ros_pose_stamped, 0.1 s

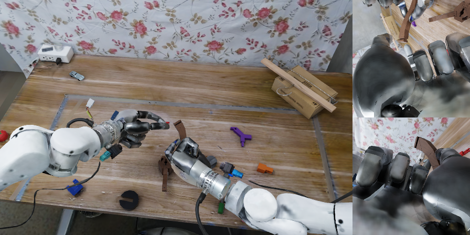R 465 -29 198, 90 15 -41, 7 -98 -21, 14, tips 34 -147 241, 32 -170 241, 29 -143 144, 51 -138 138, 63 -148 117. L 476 25 261, 5 -94 -34, 70 28 -66, 33, tips -44 148 230, -43 190 229, -14 157 133, 6 159 130, 23 168 117. Camera 36 -36 891, 60 4 -80, 6 -100 0
right_pose: {position: {x: 0.4653, y: -0.0294, z: 0.1978}, orientation: {x: -0.839, y: 0.027, z: -0.532, w: 0.108}}
right_gripper: {position: 0.0140}
right_thumb: {thumb_x: 0.0336, thumb_y: -0.1468, thumb_z: 0.2410}
right_index: {index_x: 0.0320, index_y: -0.1702, index_z: 0.2413}
right_middle: {middle_x: 0.0286, middle_y: -0.1428, middle_z: 0.1444}
right_ring: {ring_x: 0.0508, ring_y: -0.1385, ring_z: 0.1377}
right_little: {little_x: 0.0631, little_y: -0.1483, little_z: 0.1170}
left_pose: {position: {x: 0.4758, y: 0.0245, z: 0.2609}, orientation: {x: 0.298, y: 0.764, z: -0.523, w: 0.234}}
left_gripper: {position: 0.0329}
left_thumb: {thumb_x: -0.0442, thumb_y: 0.1482, thumb_z: 0.2299}
left_index: {index_x: -0.0425, index_y: 0.1902, index_z: 0.2293}
left_middle: {middle_x: -0.0141, middle_y: 0.1572, middle_z: 0.1329}
left_ring: {ring_x: 0.0057, ring_y: 0.1594, ring_z: 0.1299}
left_little: {little_x: 0.0235, little_y: 0.1684, little_z: 0.1171}

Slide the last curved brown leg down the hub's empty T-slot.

right_pose: {position: {x: 0.4392, y: -0.0154, z: 0.2041}, orientation: {x: -0.800, y: 0.012, z: -0.582, w: 0.145}}
right_gripper: {position: 0.0000}
left_pose: {position: {x: 0.4748, y: 0.0236, z: 0.2608}, orientation: {x: 0.299, y: 0.763, z: -0.523, w: 0.234}}
left_gripper: {position: 0.0357}
left_thumb: {thumb_x: -0.0438, thumb_y: 0.1491, thumb_z: 0.2296}
left_index: {index_x: -0.0425, index_y: 0.1901, index_z: 0.2293}
